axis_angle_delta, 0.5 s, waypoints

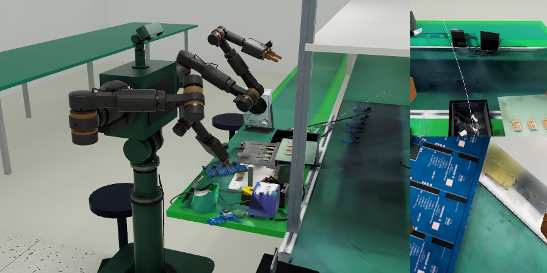R 306 137 72, 38 43 -82, 75 -66 0, 72. L 454 402 476, 93 0 -37, 1 -100 1, 72. Camera 867 -1612 857, -33 88 -34, 94 35 0

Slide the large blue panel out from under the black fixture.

right position: 1.2 0.7 -1.8; rotation: 0.00 -0.88 0.47 4.4
left rotation: 0.11 0.95 0.29 0.1
